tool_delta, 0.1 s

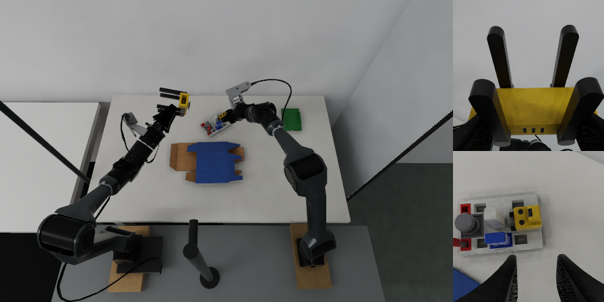R 28 903 657, -27 85 45, 87 1 50, 34. L -168 684 510, 57 -22 79, 20 -90 -39, 68. Camera 1014, 0 88 48, 100 0 0

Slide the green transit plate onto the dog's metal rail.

R489541491496499510499 L500500500500500500473
